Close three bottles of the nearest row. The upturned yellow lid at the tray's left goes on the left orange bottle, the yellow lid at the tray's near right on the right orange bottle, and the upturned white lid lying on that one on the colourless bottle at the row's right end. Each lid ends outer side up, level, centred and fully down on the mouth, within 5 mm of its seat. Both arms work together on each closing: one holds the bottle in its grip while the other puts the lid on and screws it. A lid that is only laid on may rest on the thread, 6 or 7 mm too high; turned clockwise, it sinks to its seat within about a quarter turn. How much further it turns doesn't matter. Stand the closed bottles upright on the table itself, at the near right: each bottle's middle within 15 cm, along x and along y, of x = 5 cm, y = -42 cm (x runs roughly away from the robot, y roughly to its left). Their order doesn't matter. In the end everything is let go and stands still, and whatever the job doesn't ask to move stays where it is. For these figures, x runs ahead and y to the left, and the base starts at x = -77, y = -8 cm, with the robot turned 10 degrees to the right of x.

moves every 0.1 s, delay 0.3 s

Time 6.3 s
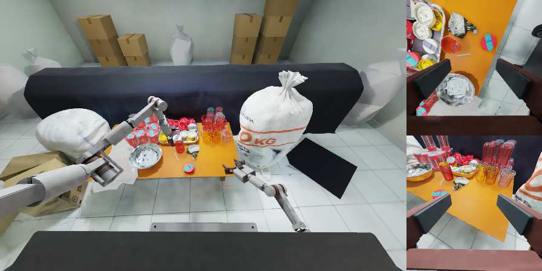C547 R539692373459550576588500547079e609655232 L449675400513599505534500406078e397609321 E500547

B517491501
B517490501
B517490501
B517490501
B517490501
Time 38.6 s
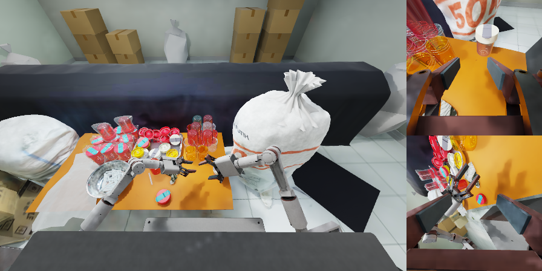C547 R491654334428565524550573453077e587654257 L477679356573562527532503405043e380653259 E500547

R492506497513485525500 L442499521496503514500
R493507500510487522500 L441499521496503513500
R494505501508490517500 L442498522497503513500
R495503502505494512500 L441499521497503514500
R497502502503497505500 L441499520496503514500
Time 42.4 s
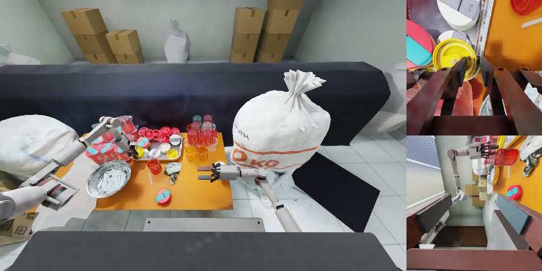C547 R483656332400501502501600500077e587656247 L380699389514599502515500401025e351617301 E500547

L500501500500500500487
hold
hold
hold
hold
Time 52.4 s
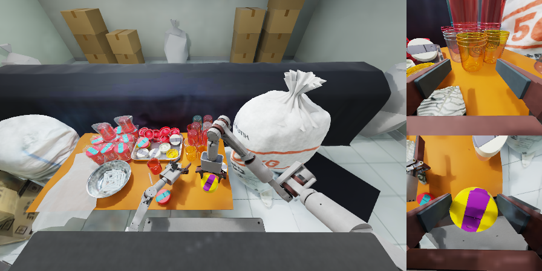C547 R502665327500600499597500474077e570630300 L466695378550529582585500448077e418655227 E500547

L509511520
L511511523e485506529
L511509523500501500500e482505529
L511506520
L510504518
L510503518
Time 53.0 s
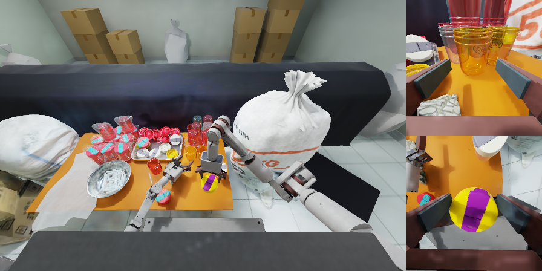C547 R502665327500600499597500474077e570630300 L470700386550529582585500448077e416655235 E500547

L510503518
L505501510500500500470e495501513
L502499502500500500470e493501504
L501501500500501500477
L499501500500500500478
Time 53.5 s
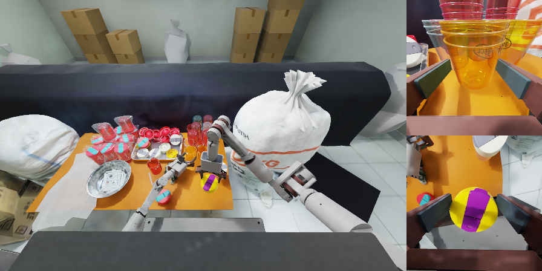C547 R502665327500600499597500474077e570630300 L475701394550529581585499448071e415656244 E500547

L500501499500500501478e504500498
hold
hold
hold
hold
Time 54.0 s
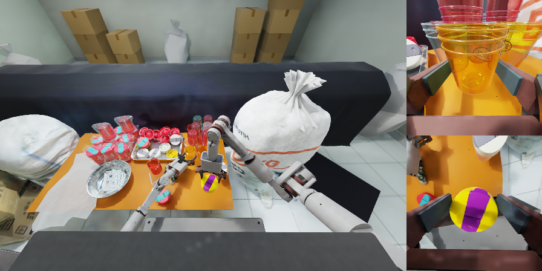C547 R502665327500600499597500474077e570630300 L475701395550529582585500448071e413656244 E500547

L498501492
L494501484
L495501480
L495501480500501500490e485503482
L505499474500508500490e461505490
L515498467500514500490
L518498463500517500490
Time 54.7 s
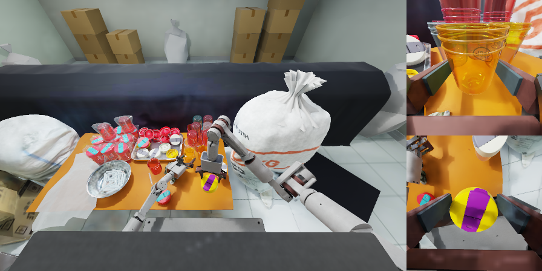C547 R502665327500600499597500474077e570630300 L473701389550529582585499448071e409656240 E500547

L520498460501519501490
L518499460501519502490
L521499458500519501490
L523498460500518501490
L522500461501518502490
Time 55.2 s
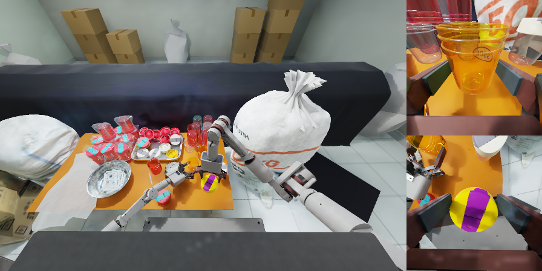C547 R502665327500600499597500474077e570630300 L481700368571529564567499426071e381655243 E500547

L523501464500516500490e490493516
L525501465500514500490
R499511500 L526501465500514500490
R499520500 L527501466500514500490
R500525499 L524501469500512500490e514506500
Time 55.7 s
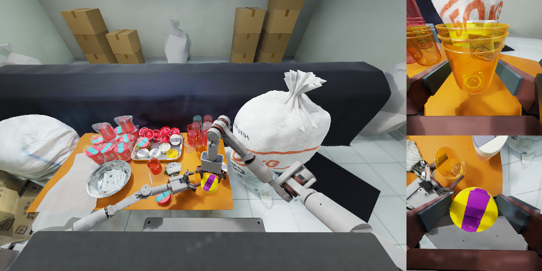C547 R502665327500600499597500474077e570631299 L494699345588529536538500408071e362648259 E500547

R500528499 L521502472501511499490e514506498
R501526499 L514505484500506499490
R501522499500501501500 L505509495500502500490
R500512499 L502506499
R501504499
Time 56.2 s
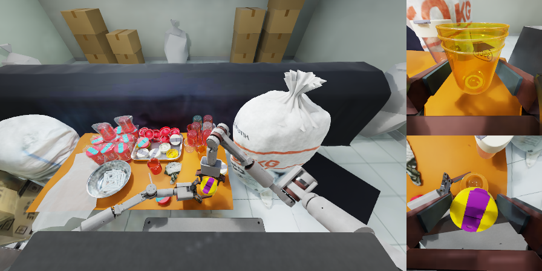C547 R501675327500600500597500474077e572634296 L505700330594529517517501402071e367650260 E500547

hold
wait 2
R503503507
R506505514
R508506514
R507507513
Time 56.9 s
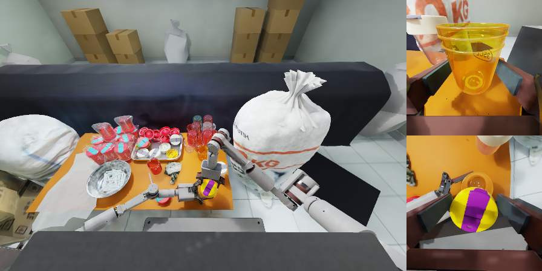C547 R502680327499600500596501474077e574636294 L507701329595528516517500401071e369651260 E500547

R505509510
R503510506
R501506502
R500502500
hold
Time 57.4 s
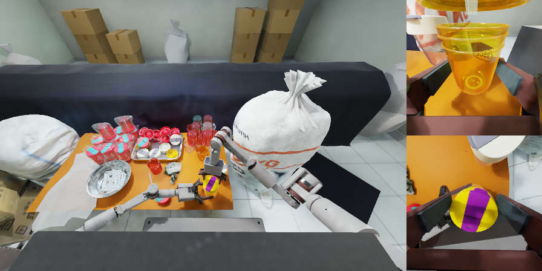C547 R505684334499600500596501473077e577635295 L507701329595528516517500401071e369651260 E500547

hold
R501503499
R500506498
R500509498
R500510499
R501511500
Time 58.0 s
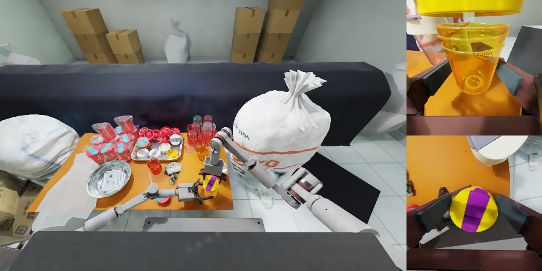C547 R505685334499600500596501473077e577636295 L507701329595528516517500401071e369651260 E500547

R500511500
R500506499
hold
hold
hold
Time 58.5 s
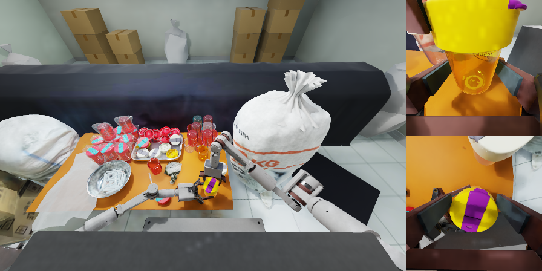C547 R505690334499600500596501474076e578637293 L507701329595528516517500401071e369651260 E500547

R500502500
R500502500
R501502499500505500500
R502502499500511500500
R503502497500519500500
R503501496500525500500
R503502495500528500500
R502502495500531500500
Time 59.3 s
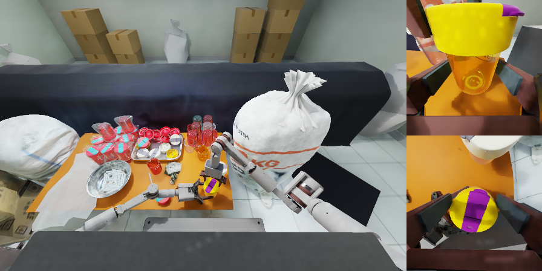C547 R506691334499600500592501461076e577638291 L507701329595528516517500401071e369651260 E500547

R501502494500532500500
R501502494500531501500
R500502494500528501500
R500502494500526500500e486508481
R499501496500519500500e489506485
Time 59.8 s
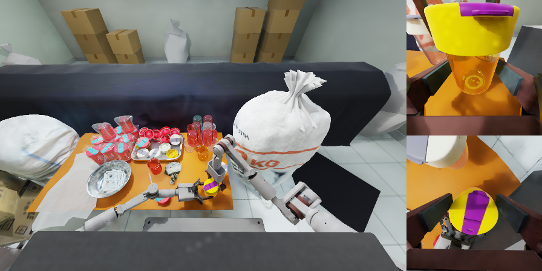C547 R509691332500600501550501413075e573643283 L507701329595528516517500401071e369651260 E500547

R498501497499513501500
R499501498500507501500
hold
hold
hold
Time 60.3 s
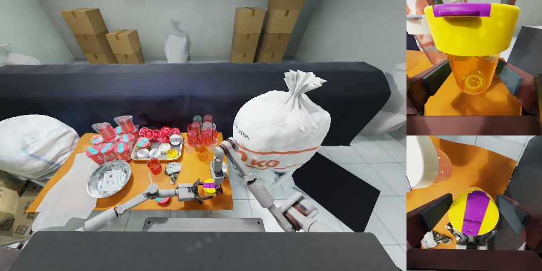C547 R510692330501600501520501402075e569646277 L507701329595528516517500401071e369651260 E500547

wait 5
R499501500500500500514
hold
hold
hold
hold
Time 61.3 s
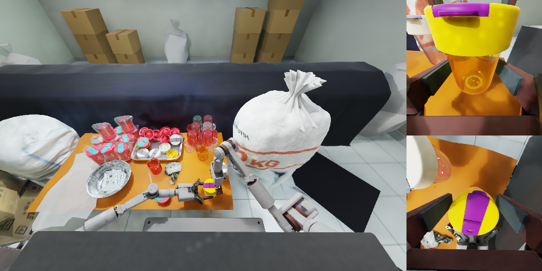C547 R509692330500600501520501402076e569646276 L507701329595528516516501401071e369651260 E500547

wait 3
R505497501 L500500500500500500514
R510493502 L500500500500500500509
R507478502 L500500500500500500507
R502465502
R492464503506495507500 L487498497
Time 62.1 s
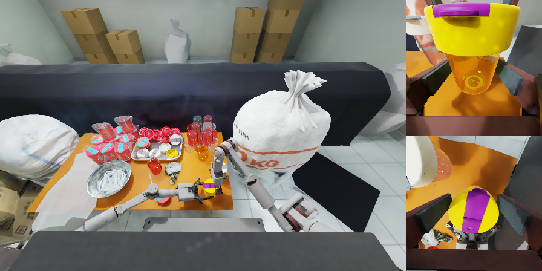C547 R509691330500600501520501402077e569646277 L507701329595528516516501401073e368651260 E500547

R486468503510489514500 L474495495
R482470503515485519500 L467492495499498501500
R478471504518482523500 L466489496498497502500
R477471502519481524500 L467474503492490505500
R480472502519482524500 L466462510487483508500e470489474
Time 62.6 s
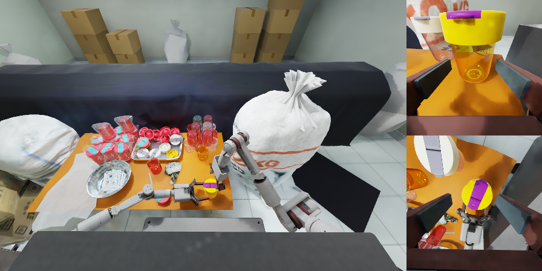C547 R506673331485598512531516406077e573646277 L499700328594529517517501401077e363649257 E500547

R479474502519481524500 L461449515483477510460e512514434
R481479501518481524500 L453440527480468513460e545528427
R486492499518481524500 L442455545476461516460e507505492
R492503499518481524500e534504454 L433470560474456518474e470474565
R494508498517481524500e521502466 L431481569473455519489e485477587
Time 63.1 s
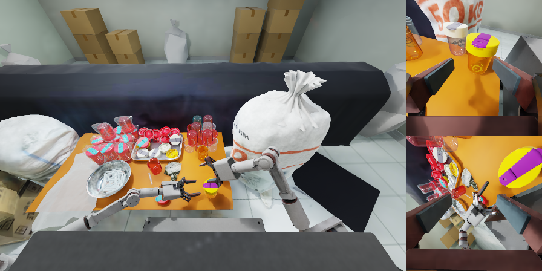C547 R491656333435569530542566438077e591653260 L486687329586543526535487407060e351645252 E500547

R493509498517481524500 L428485578473452520500e513484590
R493508499515483522500 L432483582476454520500e536487591
R493505500514485521500 L448485569479464516500e547485582
R494504500510489515500 L460493555481472513500
R495503501506492510500 L465493552482473511500
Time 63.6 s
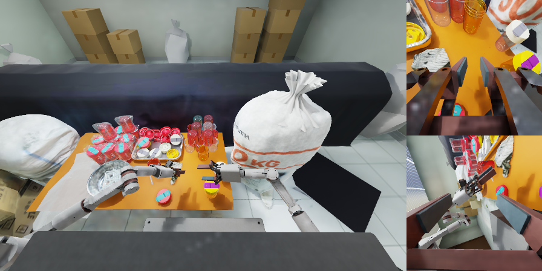C547 R486655332404522516520597483077e603655244 L459681354544580541586475456024e357642269 E500547

R497501502503496505500 L470506543485478509500
R499500502 L474515538489484507500
L477523531492489505500
L479531526494492504500
L483527521496494503500
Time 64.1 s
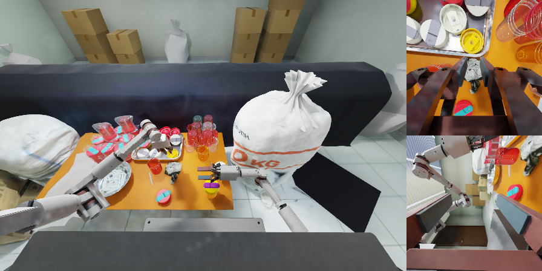C547 R483656332400501501501600500077e595655249 L438681382505597523599492511024e378631301 E500547

L485524517496495502500
L492513509498497501500
L497503502
hold
hold
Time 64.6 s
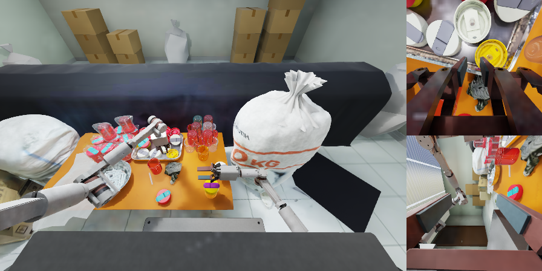C547 R483656332400501501501600500077e595655249 L427695394496599513597501525024e385625309 E500547

hold
L503509502
L506517505
L504517503
L502514501
L501514500
L500514500
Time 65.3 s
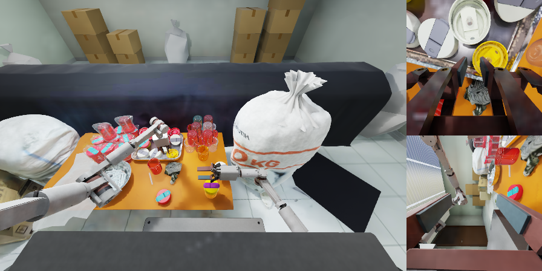C547 R483656332400501501501600500077e595655249 L430699395497599513597500525024e387625310 E500547

L500508499
L500502499
hold
hold
L498504500
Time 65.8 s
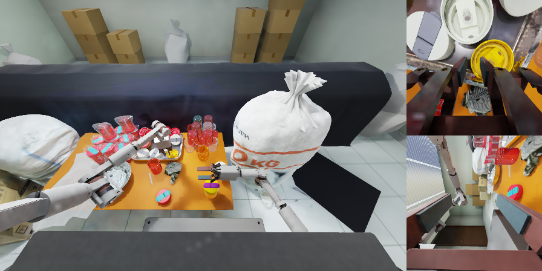C547 R483656332400501501501600500077e595655249 L430704395496599513597500525024e388626309 E500547

L497508499
L498505499500500500476
L499502500500500500476
L500500501500500500487
hold
hold
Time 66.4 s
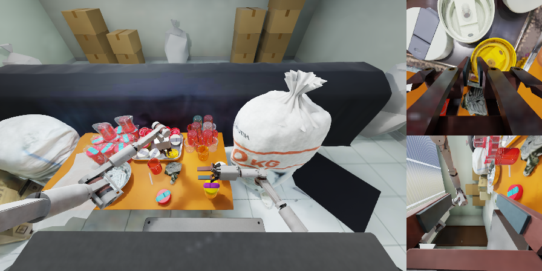C547 R483656332400501501501600500077e595655249 L430706395497599513597500525004e388626309 E500547

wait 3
L500498499
L500496500
L500492500
L500488500
L500483501
L500479501
L503473497503503498498
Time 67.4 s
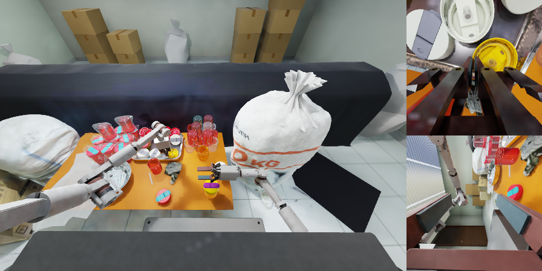C547 R483656332400501501501600500077e595655249 L429704395496599513597500525004e388626309 E500547

L505469493506506495498
L510461486512511491498
L512456478517516488498
L514469472521520485498
L517483468522523483498e451528428
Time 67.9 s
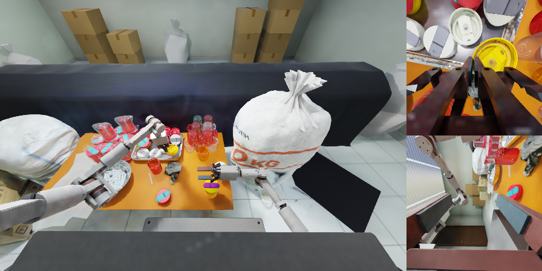C547 R483656332400501502501600500077e595655249 L432689393503598521598493518004e380628305 E500547

L517485466522523483498e453520425
L518488465522522482498
L518489464522522483498
L516489464522522484498
L521489460522523483498
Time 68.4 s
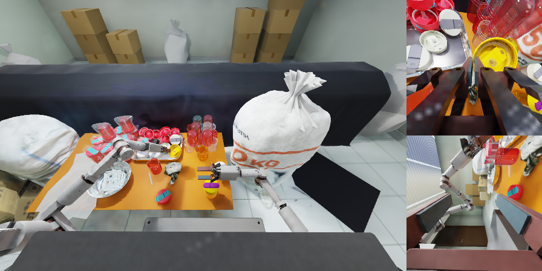C547 R483656332400501501501600500077e595655249 L444672377552571548585463462004e351636274 E500547

L523490458522522483498
L525490456521522483498
L529488451524525481498
L537474448530528474498e571561463
L541468442534530470498e579557479
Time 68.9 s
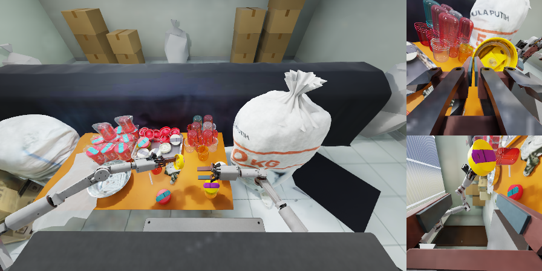C547 R483656332400501501501600500077e595655249 L454665359584536540552465422004e332629258 E500547

L538464450531526470498e573545496
L533472459525521475498e560530510
L531489484510509489498
L533497496503503497498
L531499498
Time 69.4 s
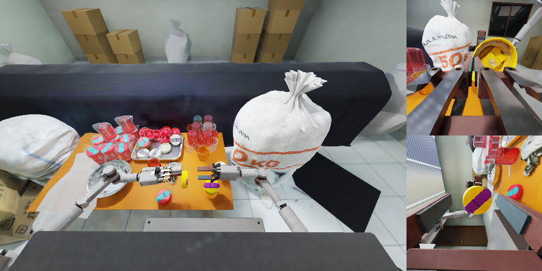C547 R483656332400501501501600500077e595655249 L471657331599489500500498400004e357647251 E500547

L529500500
L516500500
L504499500e506503497
Le503502497
hold
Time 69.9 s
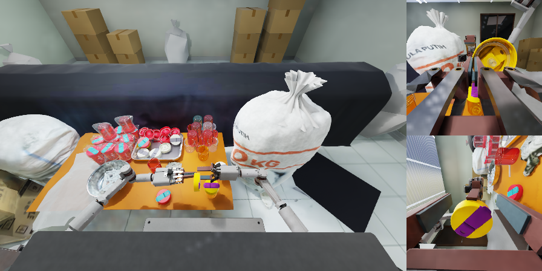C547 R483656332400501501501600500077e595655249 L485655330599485497497501400004e368651255 E500547

hold
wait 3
R500503500495500500500
R500505500490500500500
R500506499487500500500
R500506498484500500500
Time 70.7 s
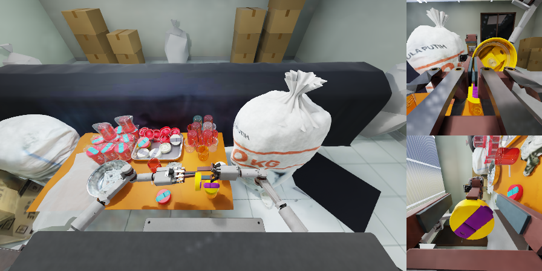C547 R484656332400501502500600497077e595655249 L485656331599486498498502400004e369651255 E500547

R501502495489500500500
R501498492495500500500
R501498491
R501498490
R501498491
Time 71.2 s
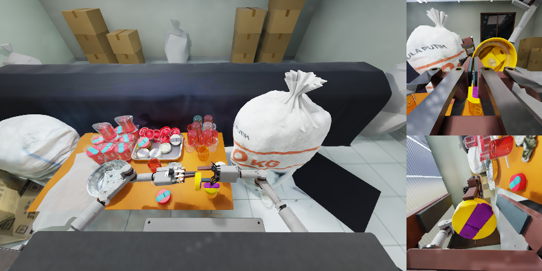C547 R483657331400500501500597477077e595656248 L485656331599486498498502400004e369651255 E500547

R500498491
R500500495500501500495
R500501499500501500495
R500501500500500500491
R500500500500500500495
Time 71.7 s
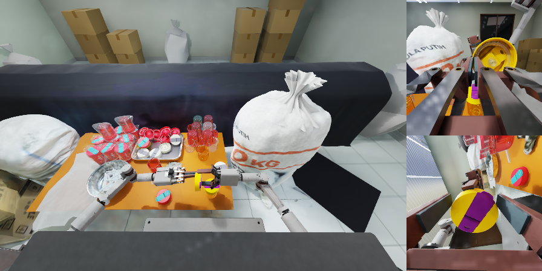C547 R483656327400500502500597476077e596656244 L485655331599485497497501400004e369651255 E500547

R500500500500500500495
R500501500500500500495
R500501500500500500505
hold
hold
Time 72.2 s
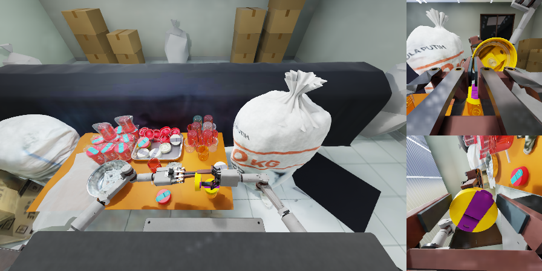C547 R483656326400500502500597476076e596656243 L485655331599485497497501400004e369651255 E500547

L500501499500500500515
L500501500500500500515
L500500500500500500512
hold
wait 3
L487500500
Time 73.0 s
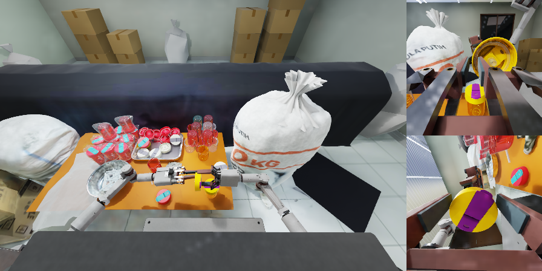C547 R483656326400500502500597476076e596656243 L485655331599485497497501400016e369651254 E500547

L475501500
L480509511498493503540
L489516521497486506540
R499502502501499493500 L497525531495478509540
R497503505501498487500 L505533541493471511533
R495504509503498480500 L506537545493468512520e522509464
R495504513504497474500 L508538546493467513510e524509475
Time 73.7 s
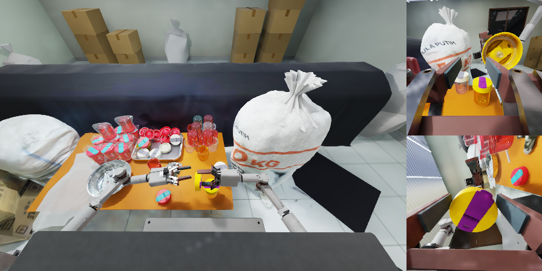C547 R483657326400505501504597475076e598655247 L477662341598495519519497402058e367652247 E500547

R494504512505496472500 L508536543493469512500
R494504515505497471500 L510532538494472511500
R494503516505496470500 L510534539495474510500e642503465
R493502515505496471500 L510535539494475507500e629490482
R493501515506496471500e461466562 L513528525496485503500
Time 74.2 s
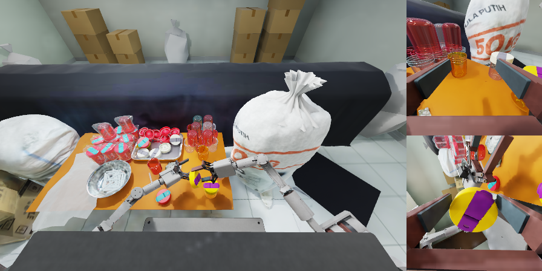C547 R481661332414551498550584479076e601647270 L481680365572519567568498427077e386654232 E500547

R491500513505496471500e451463556 L512524517498492502500
R491501513504496471500 L507513508499496501500
R492502513504496471500 L502504501
R491500514504496473500 Le491504501
R490501512504496473500e430462514 Le488504502
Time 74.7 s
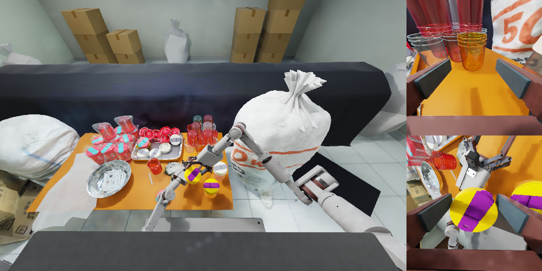C547 R479663338450587497586549487076e586632299 L486695376550529581585500447077e426653226 E500547

R491501509503497479500e439475501
R492500505501498486500
R496500501501499493500
hold
hold
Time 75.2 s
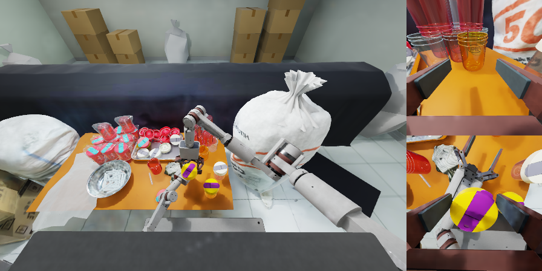C547 R475665344495600499600505494076e556612312 L486695377549529582586501448077e425653227 E500547

hold
hold
hold
L505506510
L510511521
